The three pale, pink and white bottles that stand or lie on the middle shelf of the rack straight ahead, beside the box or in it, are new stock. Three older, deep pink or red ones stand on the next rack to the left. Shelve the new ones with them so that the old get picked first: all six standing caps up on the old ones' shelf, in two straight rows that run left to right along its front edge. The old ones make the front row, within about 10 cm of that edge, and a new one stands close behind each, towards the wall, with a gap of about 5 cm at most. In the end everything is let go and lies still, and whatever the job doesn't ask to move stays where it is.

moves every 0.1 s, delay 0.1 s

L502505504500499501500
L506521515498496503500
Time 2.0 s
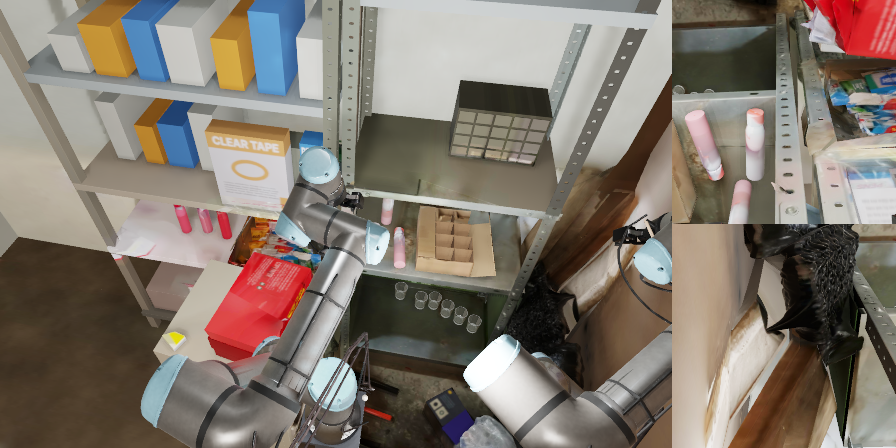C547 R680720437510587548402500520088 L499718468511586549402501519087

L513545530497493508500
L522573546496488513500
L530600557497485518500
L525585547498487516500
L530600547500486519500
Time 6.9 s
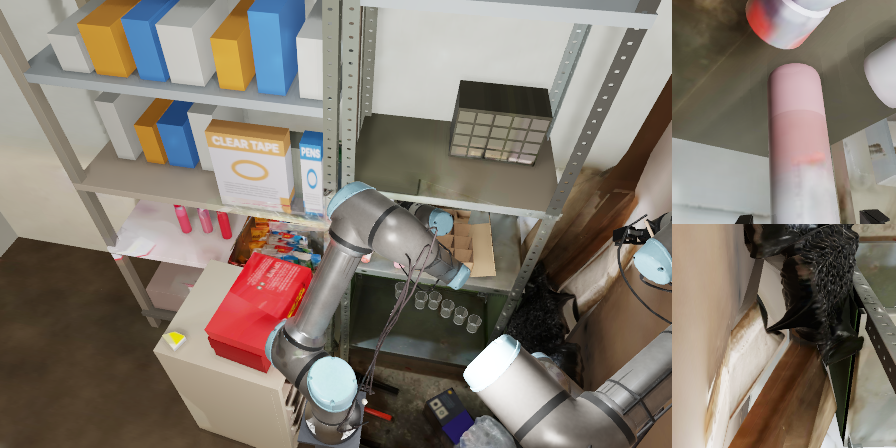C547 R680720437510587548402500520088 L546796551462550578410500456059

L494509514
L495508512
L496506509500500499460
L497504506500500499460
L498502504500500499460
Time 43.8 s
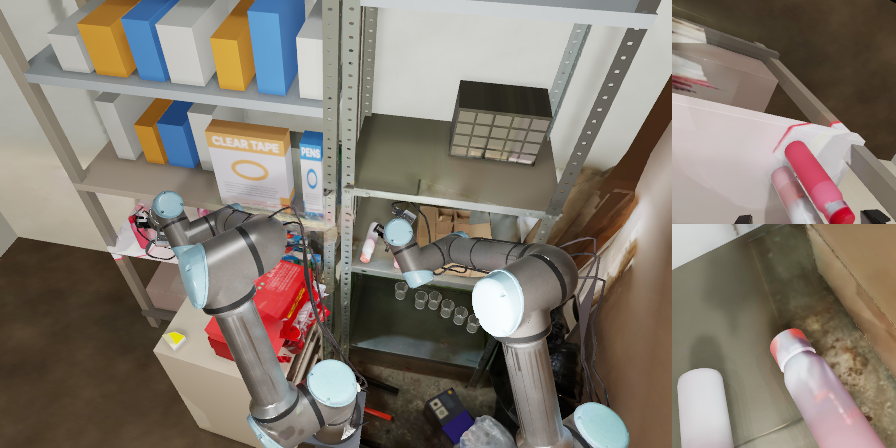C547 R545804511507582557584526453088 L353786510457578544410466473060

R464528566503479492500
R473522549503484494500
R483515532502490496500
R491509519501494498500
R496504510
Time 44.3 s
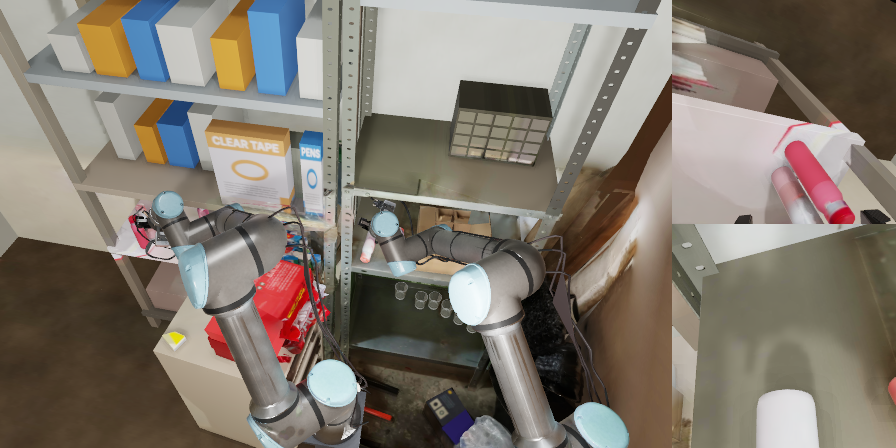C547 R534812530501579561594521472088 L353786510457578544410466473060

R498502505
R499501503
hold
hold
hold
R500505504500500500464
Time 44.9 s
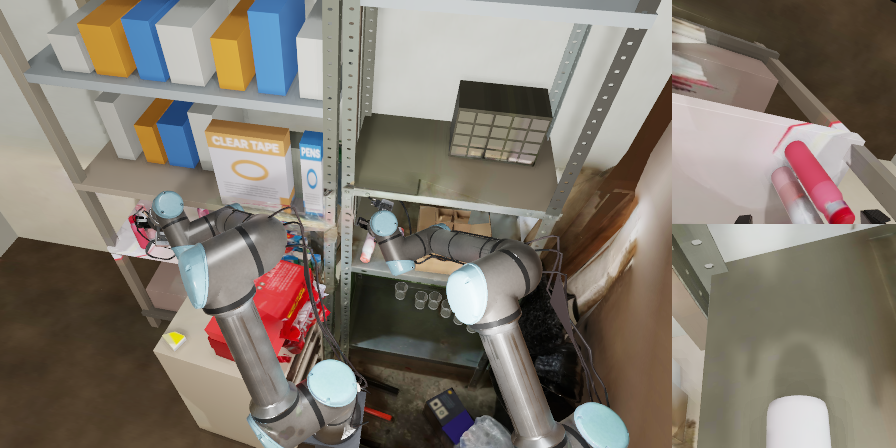C547 R533812531500579561594521473088 L353786510457578544410466473060

R500510507500499500464
R499514510500499500464
R499517513
R499516512500498500475
R499515511500499500491
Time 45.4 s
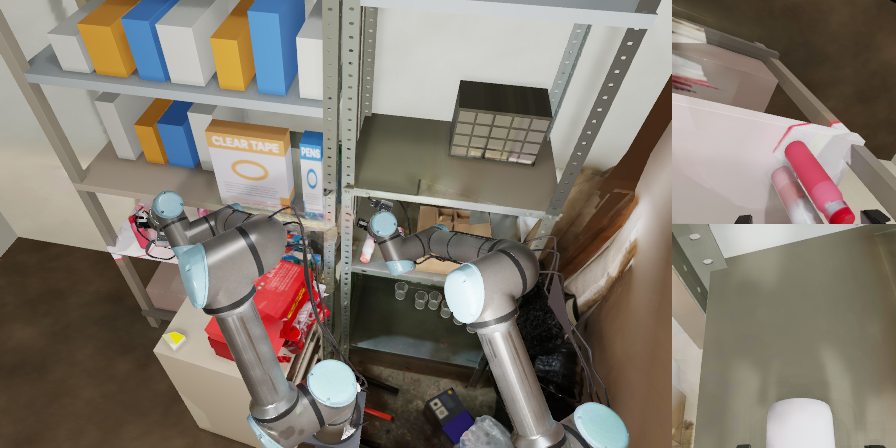C547 R533815533500579561594520473056 L353786510457578544410466473060

R500513510
R500509507500499500466
R500506505500500500467
R500503503500500500467
R500502502
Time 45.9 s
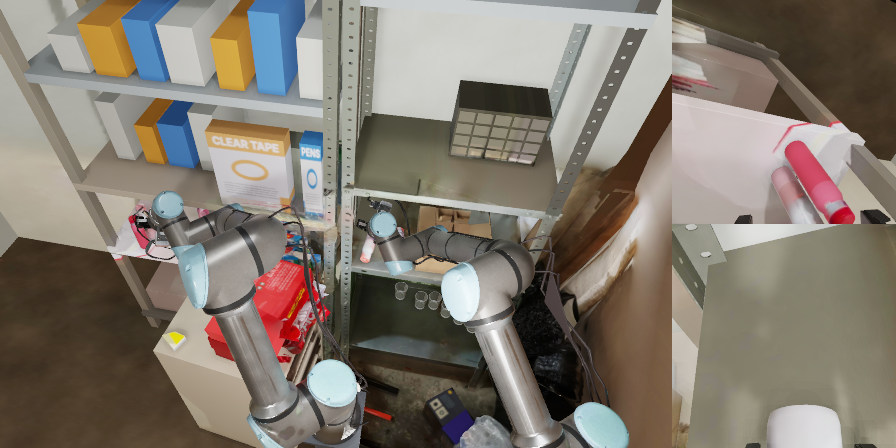C547 R533819535499579561594520474040 L353786510457578544410466473060

R500501501500500500478
R500501500500500500480
R500501500500500500480
R501501500500500500480
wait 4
R498489488
R495477476
R501466461500499508490
R507455451500497515490
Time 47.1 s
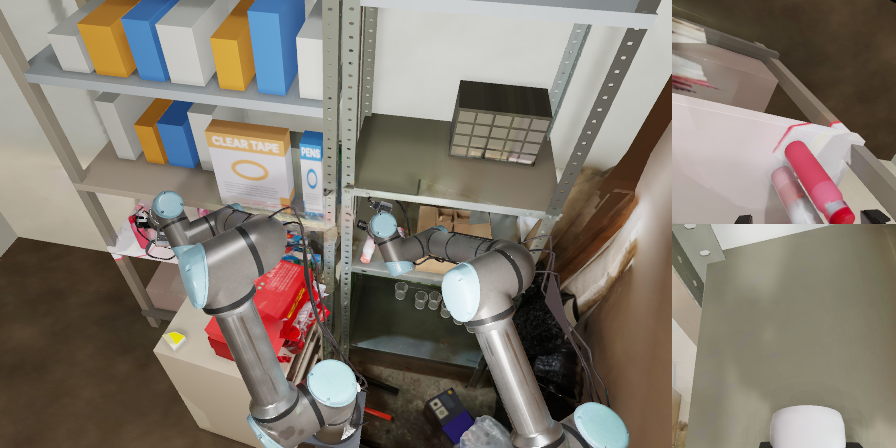C547 R533818534499579561594520474038 L353786510457578544410466473060

R514451444500496522490
R521449440499495527490
R524448438499495530490
R525448436499495531490
R519459451499496524490
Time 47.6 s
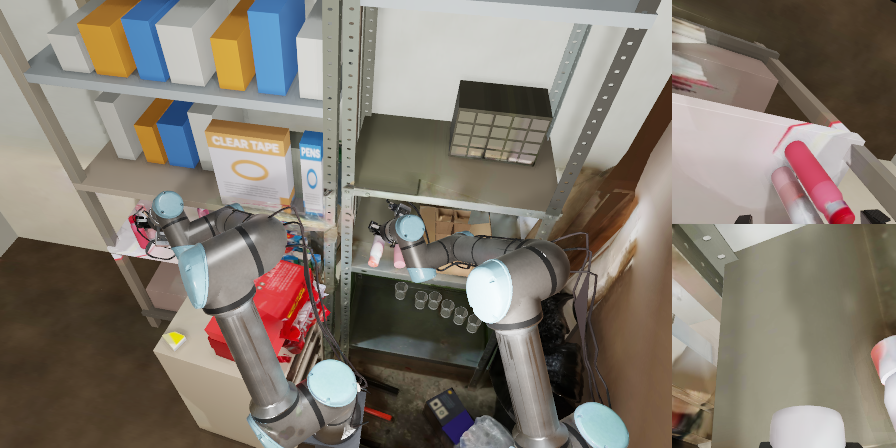C547 R538804518480578559589540477038 L353786510457578544410466473060

R513471466500497516490
R507482480500498509490
R503490490500499505490
R501494495
R500495498
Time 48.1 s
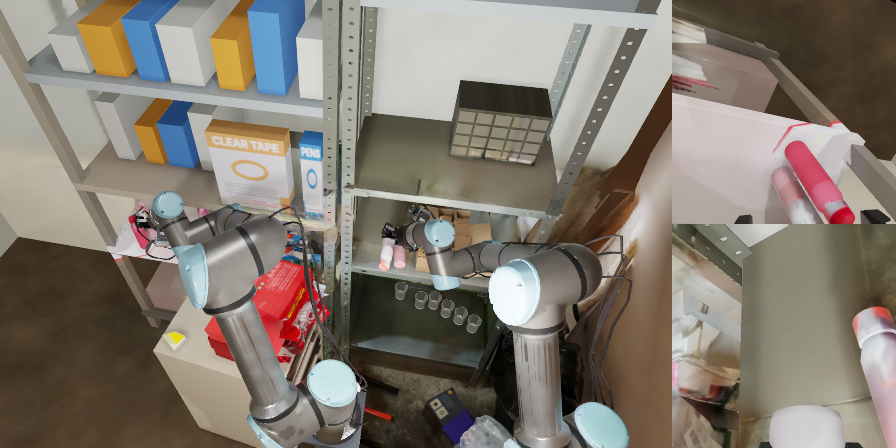C547 R542797508465574557581554479038 L353786510457578544410466473060

R500496499
R500496500
R500497500
R499497500
R499497500
R499497500
R499497500
R499497500
R499497500
R499497500
R499498500
hold
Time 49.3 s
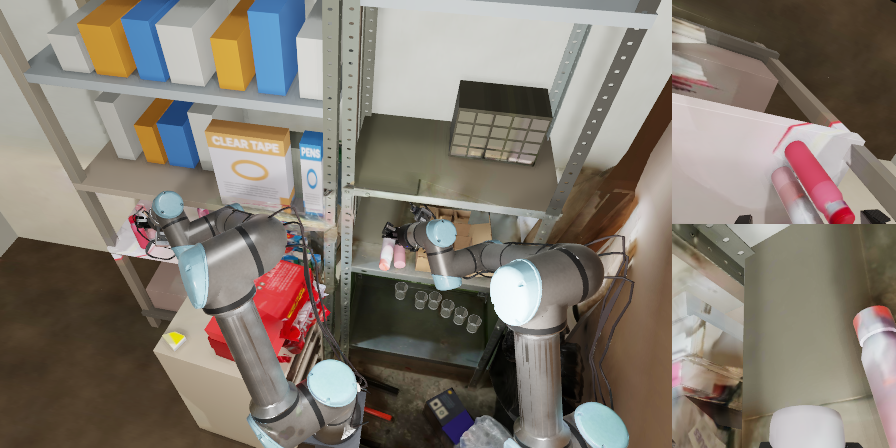C547 R542796507464574557581555479038 L353786510457578544410466473060

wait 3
R501500496498501502490
R501498486492503509490
R500494469483506519490
R500489449472511530490
R499481431461515540490
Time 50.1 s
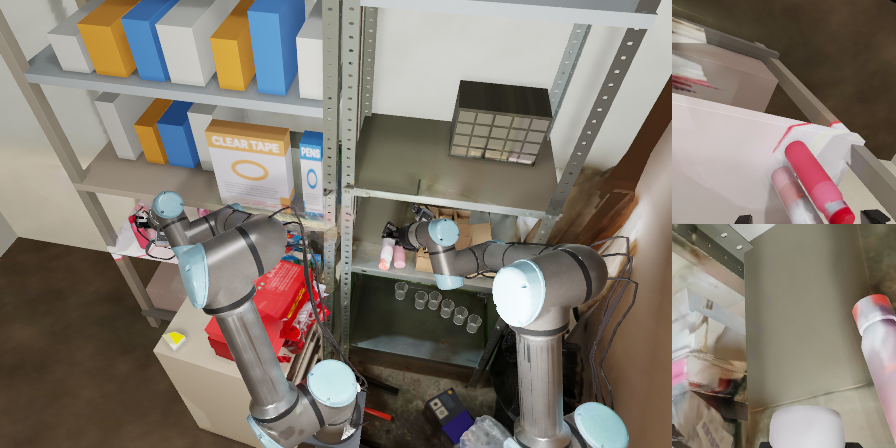C547 R542795504461575554577559474038 L353786510457578544410466473060

R498471417453519547490
R497463410448521549490
R497456411447521548490
R497456421451519542490
R498463439461515532490
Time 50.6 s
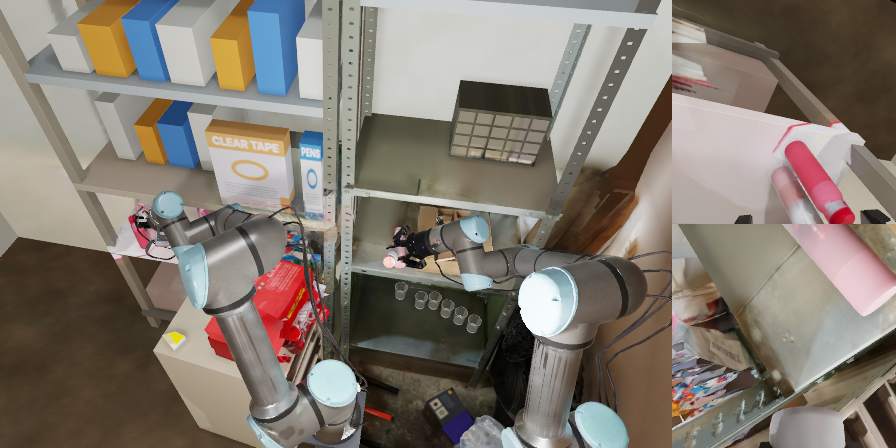C547 R541785479432569525535561429038 L353786510457578544410466473060

R499474459474510521490
R500485476484506512490
R501493487492503507490
R501497493496501503490
R501499496
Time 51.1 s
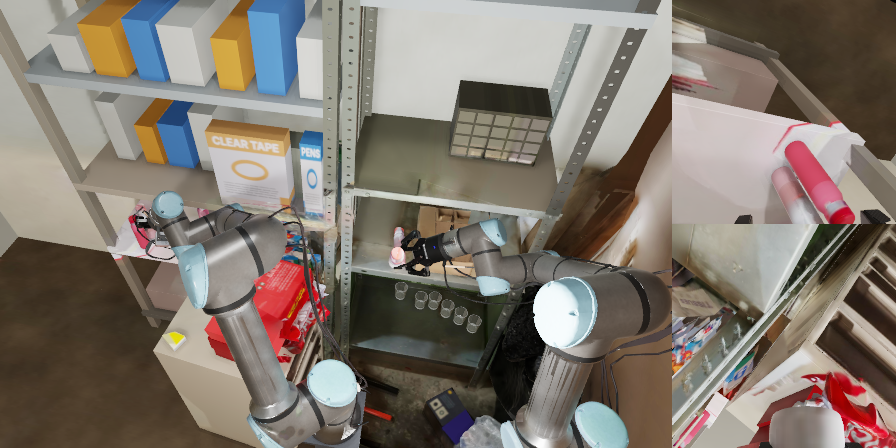C547 R541778469423561517519548414038 L353786510457578544410466473060

R501500498
hold
hold
hold
L511499500500503499500
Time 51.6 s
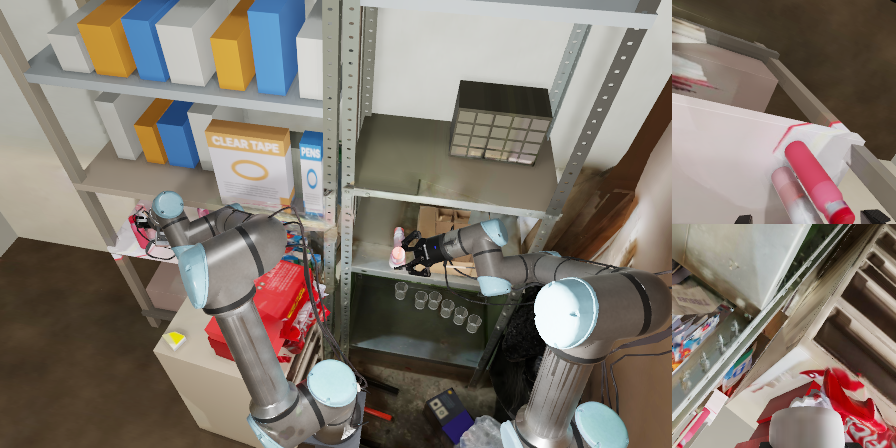C547 R542778469423561516519547414038 L353786510457578544410466473060

L540496502502510496500
L584491501503521492500
L633485496506532488500
L618487495505529490500
L649484483507536487500
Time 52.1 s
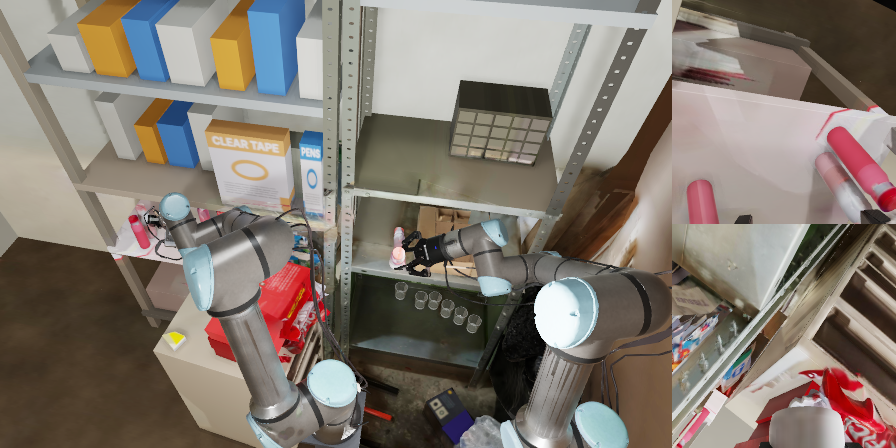C547 R542778469423561516519547414038 L374784511471579553405473488060

L613488484506527490500
L641485471508534488500
L608488475506526490500
L633486461508531488500
L601489467506524491500
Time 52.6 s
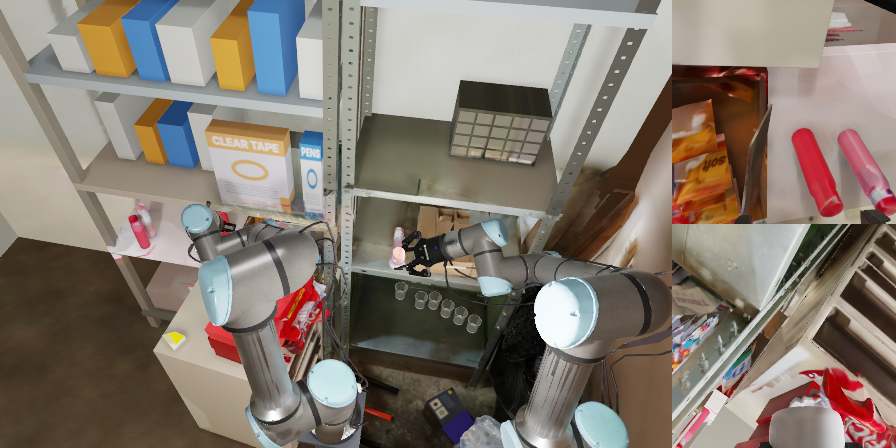C547 R542778469423561516519547414038 L411780506498577564403484517060

L616488455508528489500
L614489450508528489500
L600490453507524490500
L573493464506518493500
L545495477504511496500
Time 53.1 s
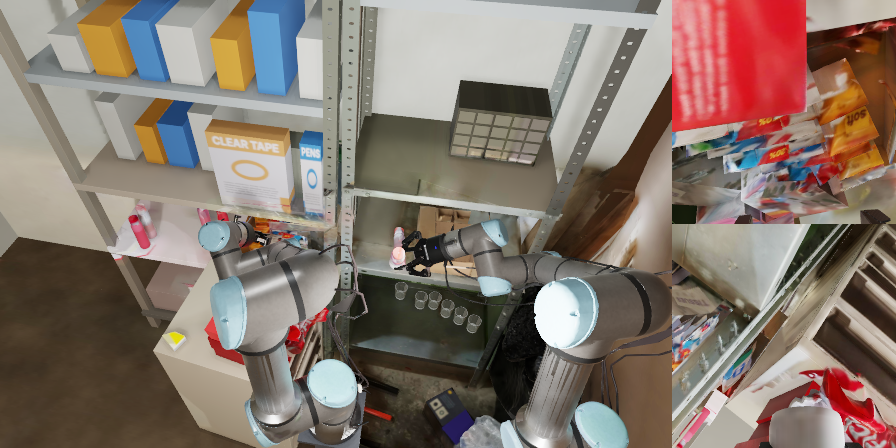C547 R542778469423561516519547414038 L442777495522571567409491540060

L524498487502506498500
L511499494501503499500
L505499497
L502500499
hold
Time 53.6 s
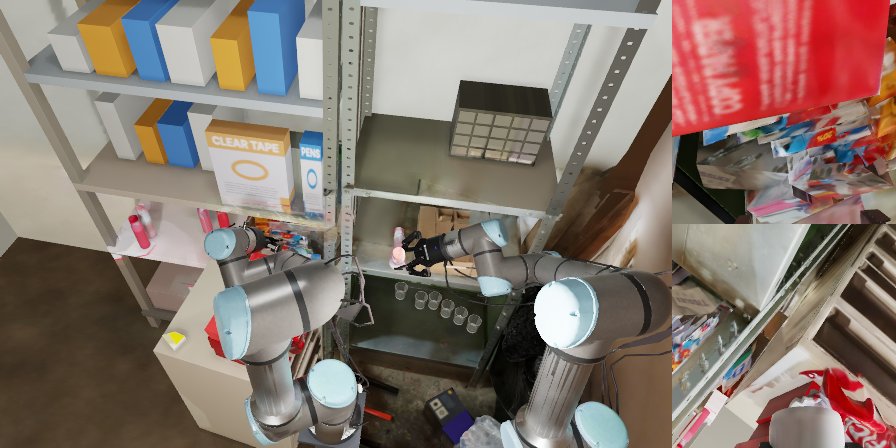C547 R542778469423561516519547414038 L450776491529569567412492546060

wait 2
L515497501502504500500
L552490500508516499500
L603479494517532498500
L656466477526550496500
L637470477523544497500
L603477478518533497500
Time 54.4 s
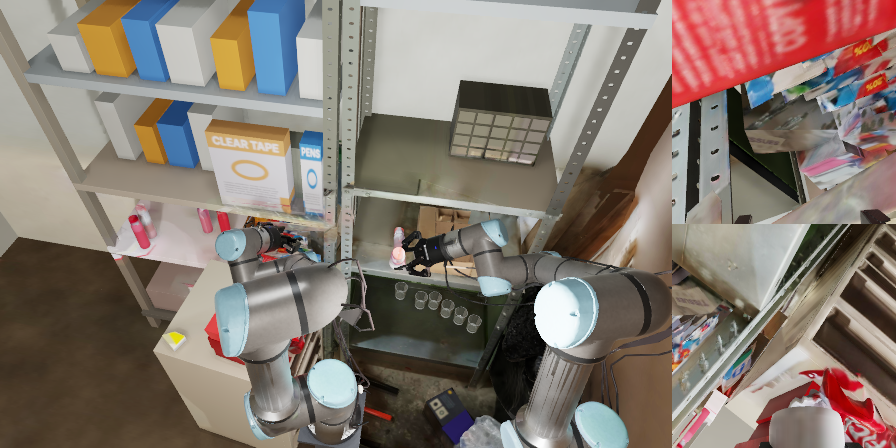C547 R542778469423561516519547414038 L476771491548559565428485567060

L618472456522540496500
L637465429528549493500
L617469435524543494500
L587476446519533495500
L586474430521536494500
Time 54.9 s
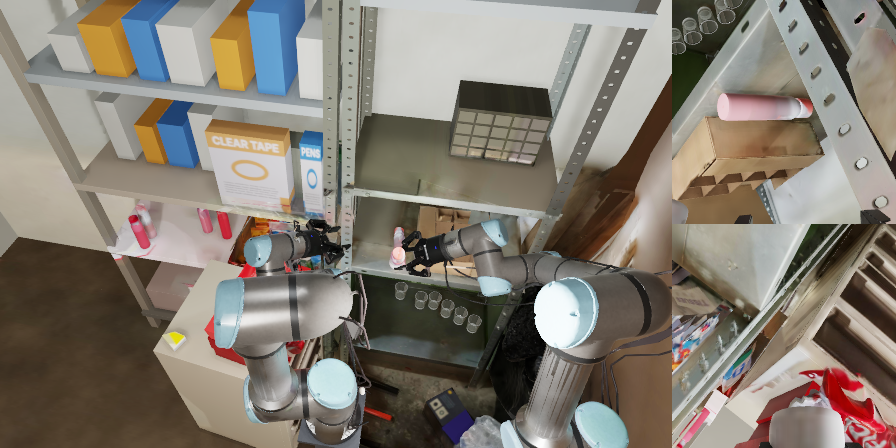C547 R542778469423561516519547414038 L512762477576542550460469586060

L582474419522537492500
L573476420520535492500
L554482437515527494500
L532488458510517496500
L517493477505509498500
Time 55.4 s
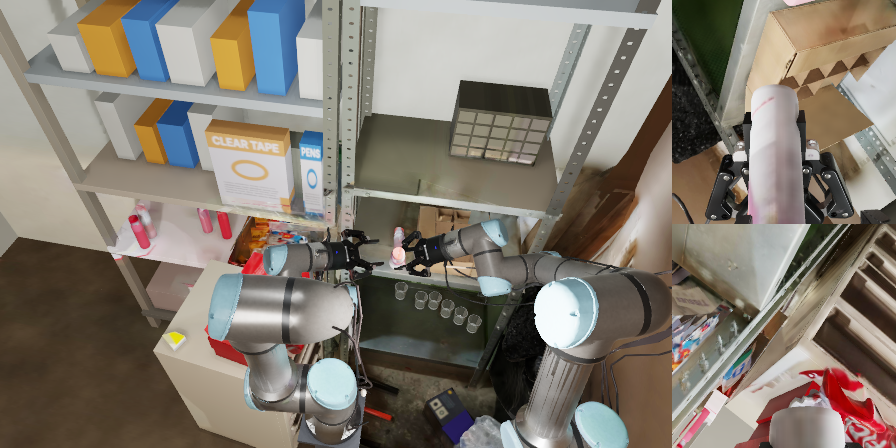C547 R542778469423561516519547414038 L532756459590530531485455588060

L508496489503504499500
L504498495
L502499498
hold
hold
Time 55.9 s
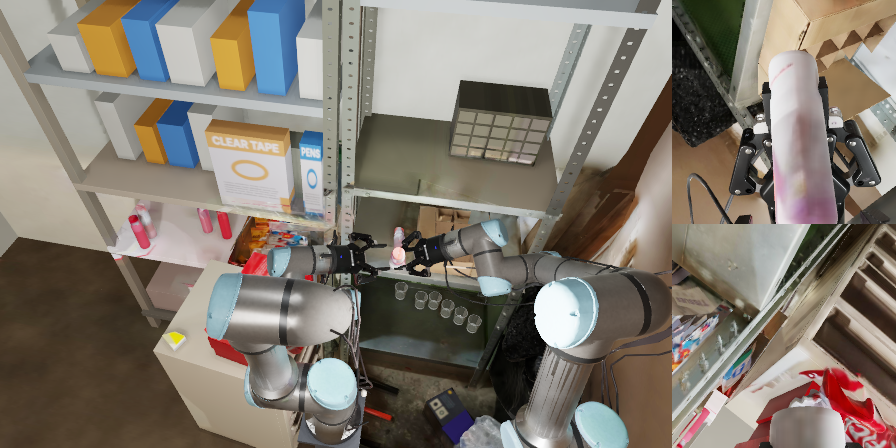C547 R542778469423561516519547414038 L535755455592528527489452587060

hold
hold
L506503502
L519507507499501499500
L532511511498501497500
L536512512498501497500
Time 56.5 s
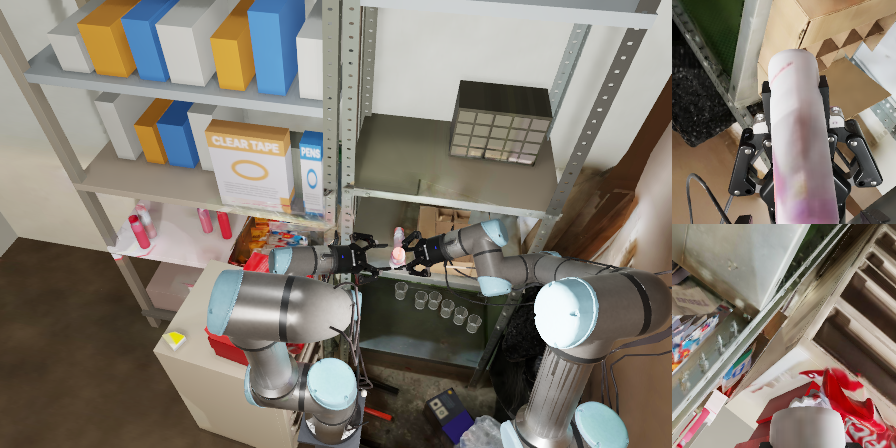C547 R542778469423561516519547414038 L538756456592528527489452587060

L530509510499501497500
L520505506
L511503503
L506501502
L503500501
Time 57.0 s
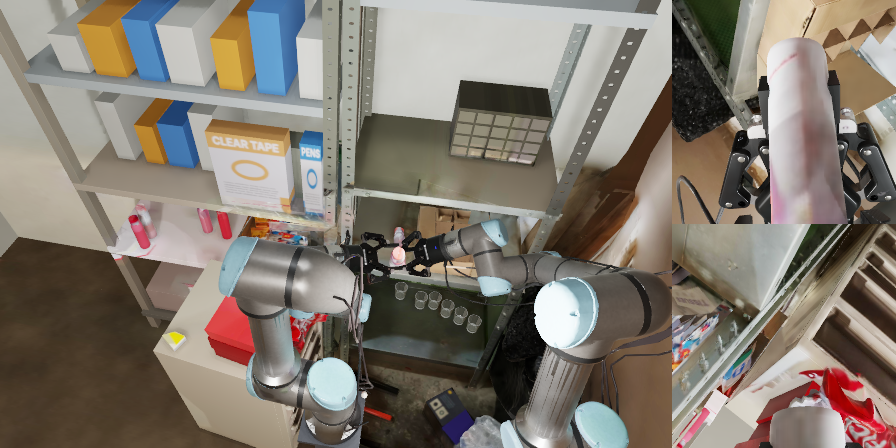C547 R542778469423561516519547414038 L545758458593526526489453588060

hold
hold
hold
hold
L500499501500500500460
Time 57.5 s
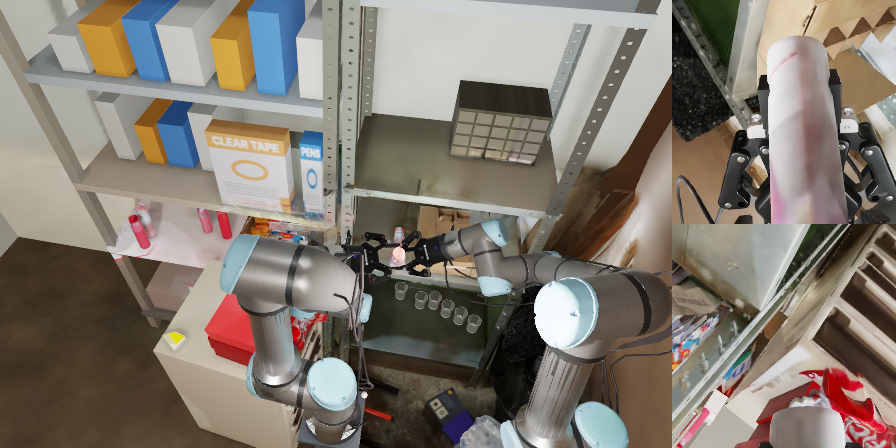C547 R542778469423561516519547414038 L545759459593526526489453588060

L500500501500500500460
L500500500500500500460
hold
L499500500500500500466
L499500500500500500481
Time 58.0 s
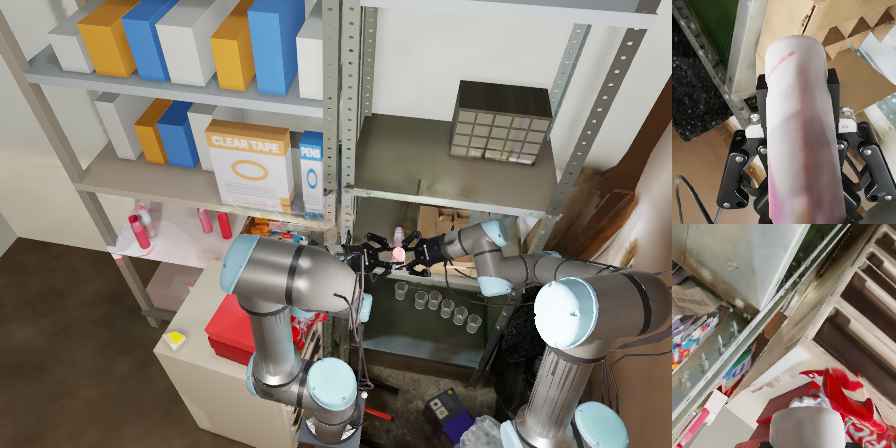C547 R542778469423561516519547414038 L545758459593526526488453587035

L499500500500500500483
L500500500499500500483
L500500500499500500483
hold
hold
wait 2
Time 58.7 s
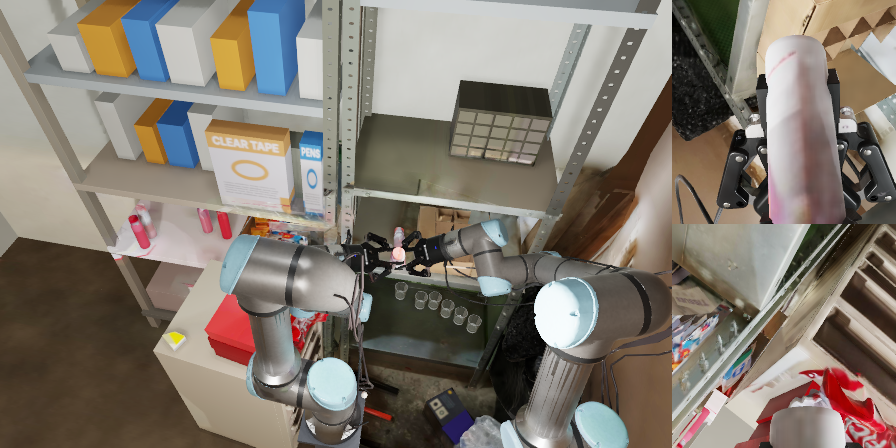C547 R542778469423561516519547414038 L545758459593526526489453588035

hold
hold
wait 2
R500500500500500500539
R500500500500500500539
R500500500500500500539
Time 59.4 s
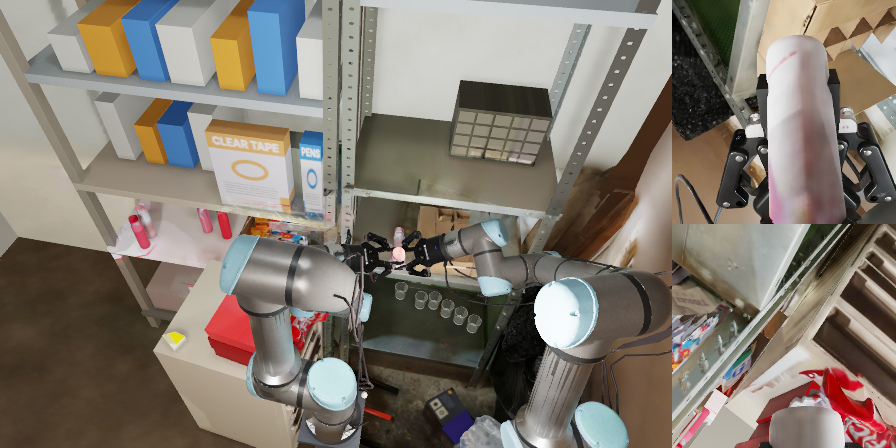C547 R542778469423561516519547414038 L545758459593526526488454588034

R500500500500500500539
R500501500500500500533
R500501500500500500517
L495497498500499500490
L490493496500498499490
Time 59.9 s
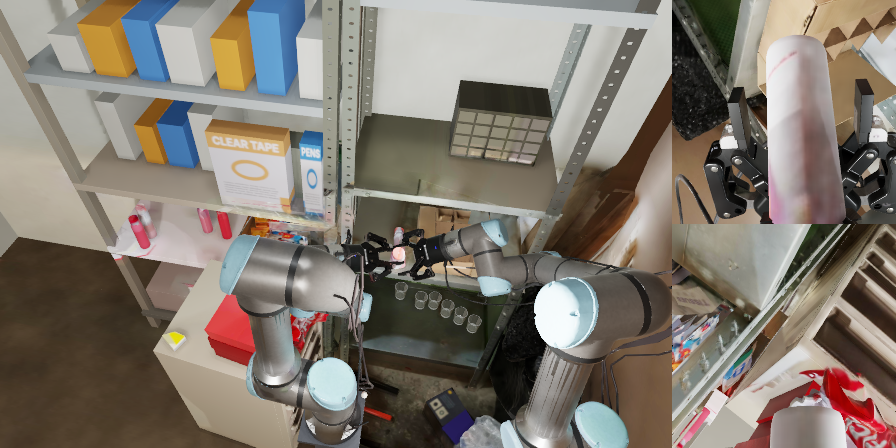C547 R542778469422561516519547414077 L545758459593526526488454588034

L486490495499497499490
L483488494498496498490
L482487494497496498490
L481486494497496498490
L483487494497496498490
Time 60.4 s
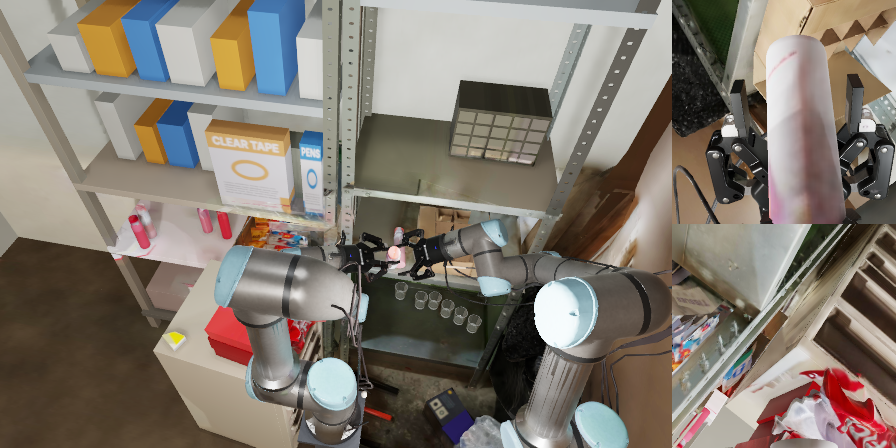C547 R542778469422561516519547414077 L541755457593525529485455588034

L482487494497496498490
L482487494497496498490
L482487494497496498490
L481486494497496498490
L481486494498496498490
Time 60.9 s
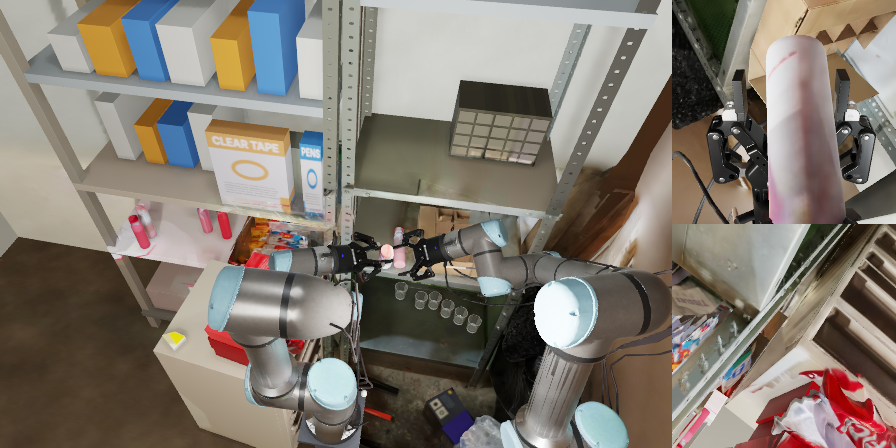C547 R542778469423561516519547414077 L535751455592524532480458589034

L482487494498496498490
L483488494498497498490
L487491496498497499490
L488491496498498499490
L489492496498498499490
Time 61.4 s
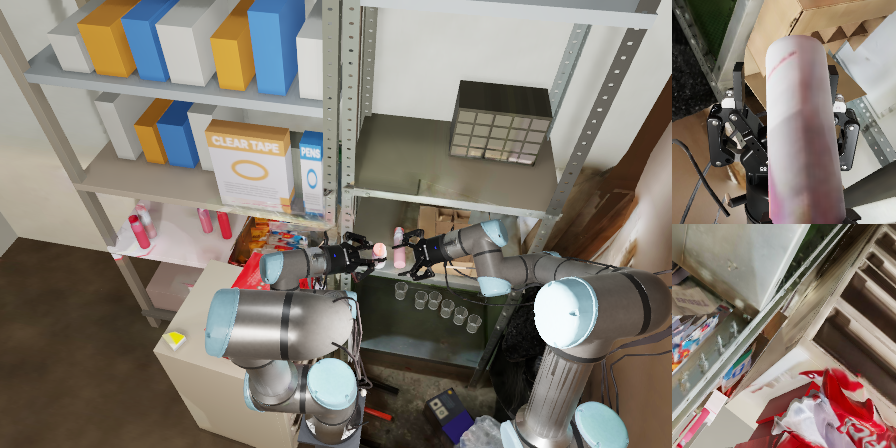C547 R542778469423561516519547414077 L531748453591523534477460589034

L489492496498498499490
L489492497
L490492497499498499490
L491492498
L492493498499498499490
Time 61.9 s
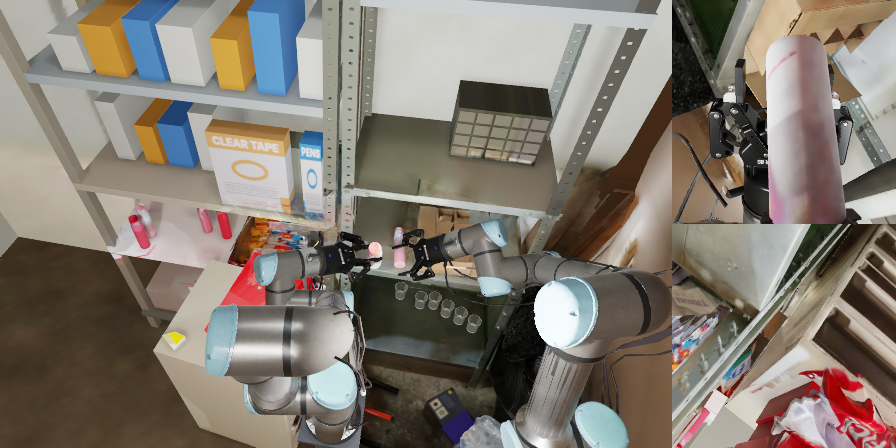C547 R542778469423561516519547414077 L528746452591522536474462589034

L493493498
L493494498
L494495499499498499490
L494495499
L495496499
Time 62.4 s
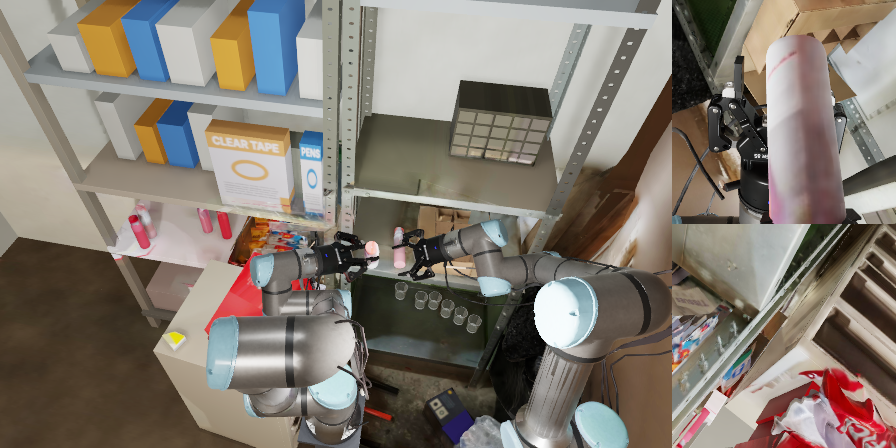C547 R542778469423561516519547414077 L525744451590522537473463589034

L495496499
L496496499
L496496499
L497497499499499500490
L497497499
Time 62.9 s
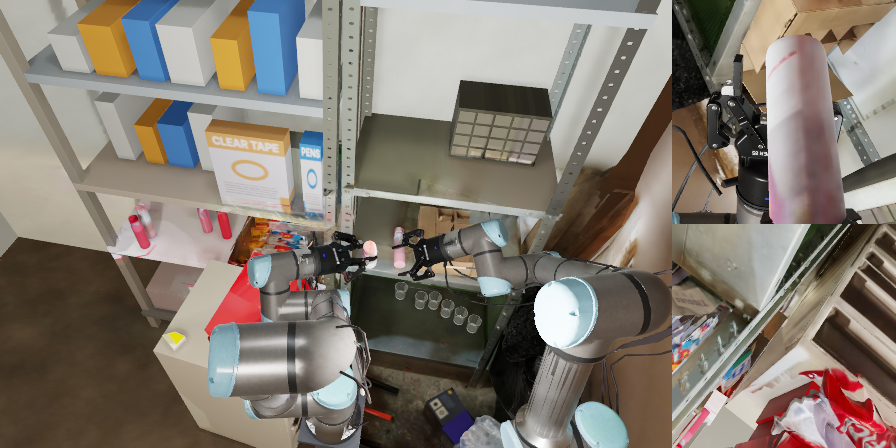C547 R542778469423561516519547414077 L524743451590522538472463589034

L497497499
L496497500
L496497500
L496497500500499499490
L497497500
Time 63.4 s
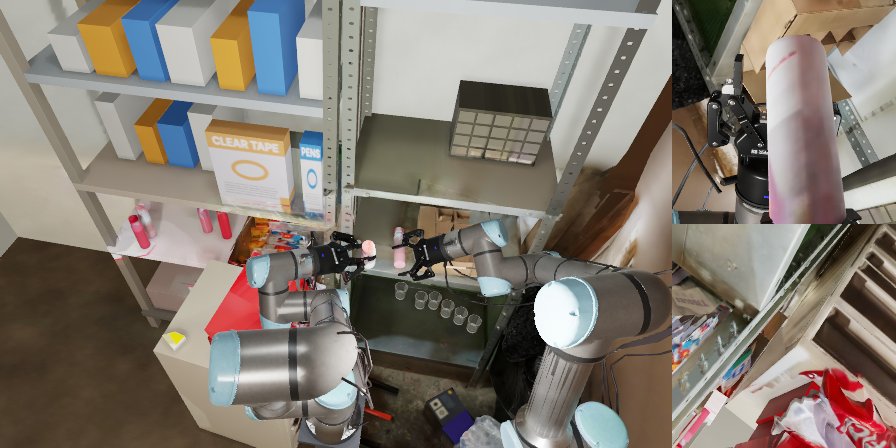C547 R542778469423561516519547414077 L523742450590522538471464589034

L497497499
L498497500
L498498500
hold
hold
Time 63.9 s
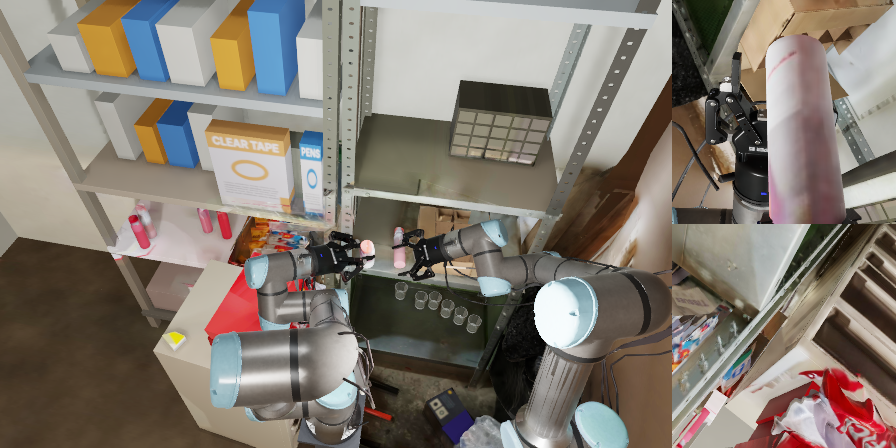C547 R542778469423561516519547414077 L522742450590521539470464588034

hold
hold
L494500510498497500490
L474502538493488501490
L441507577485475501490
L395515617476461500490
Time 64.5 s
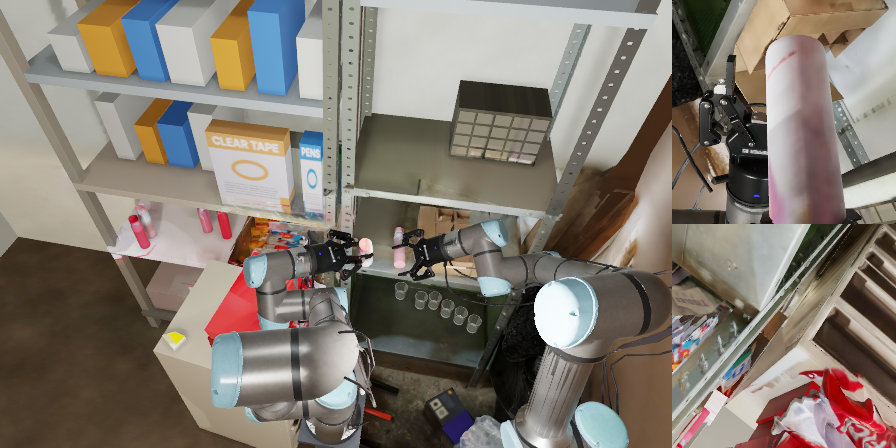C547 R542778469423561516519547414077 L520741453588522542467466588035

L404515602479465500490
L423513577484473499490
L387522587480465498490
L410519565485473498490
L350534584478459496490
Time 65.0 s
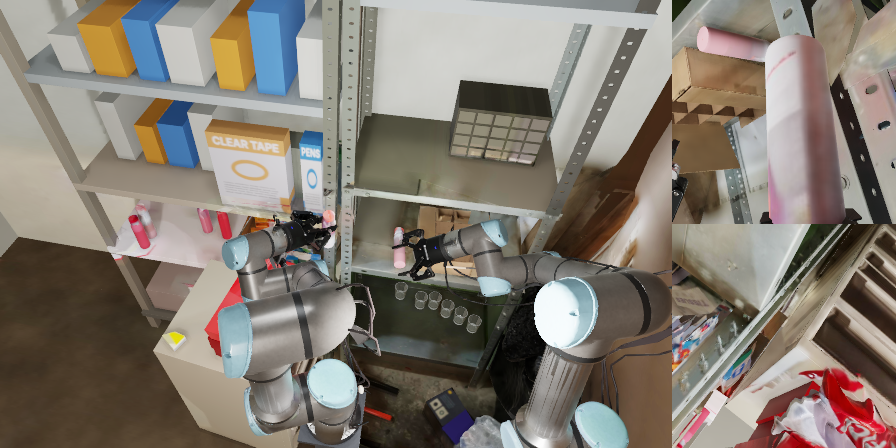C547 R542778469423561516519547414077 L493745481571532563439483577035

L376529564482467496490
L402524546486474497490
L355539547482464494490
L385532534486471495490
L323551532480458492490
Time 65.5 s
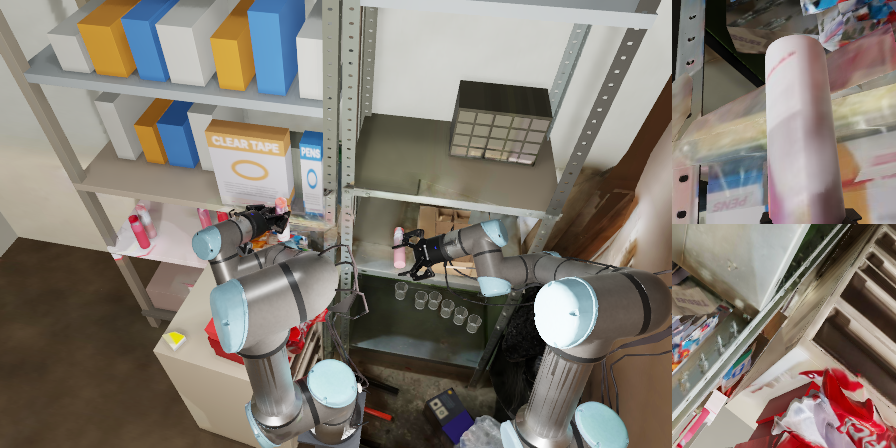C547 R542778469423561516519547414077 L452754499546543578414499551035

L357543521484466494490
L390534512488474495490
L358547500486467493490
L391537497489475494490
L354551484486466492490
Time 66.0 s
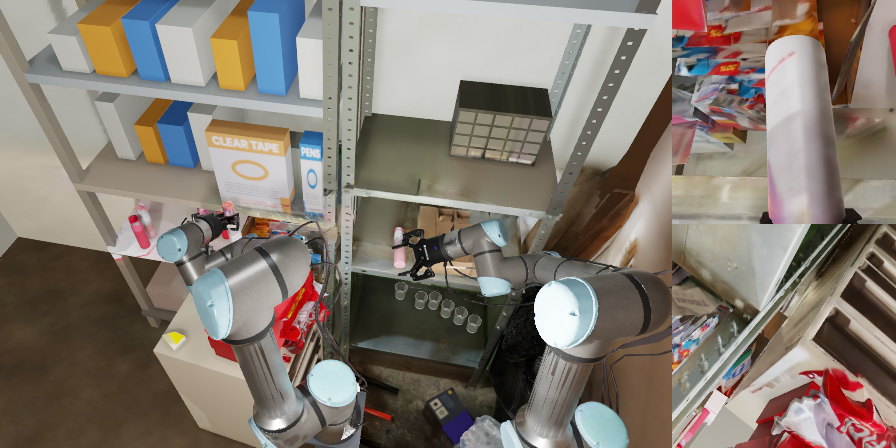C547 R542778469423561516519547414077 L415765503524552582403510522035

L386541485489474494490
L377547475489471493490
L396541474491476494490
L424531479493482496490
L451521485496488497490
